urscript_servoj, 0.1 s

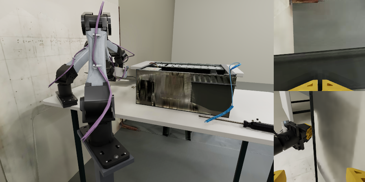R joints 65 128 79 24 24 103, 311 277 95, 72 57 -40, -33 -22 -92, 54. L joints 31 151 128 -45 0 -1, 503 536 -3, 32 20 -93, 53 -85 0, 0. Camera -134 -599 289, 54 78 -30, 82 -57 0
servoj([1.1342, 2.2380, 1.3756, 0.4114, 0.4158, 1.7987]) # right
rq_move(108) # right
servoj([0.5402, 2.6385, 2.2335, -0.7852, -0.0055, -0.0180]) # left
rq_move(255) # left

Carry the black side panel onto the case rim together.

servoj([1.1348, 2.2625, 1.3967, 0.4250, 0.4352, 1.7743]) # right
rq_move(106) # right
servoj([0.5369, 2.6346, 2.2153, -0.7556, 0.0096, 0.0004]) # left
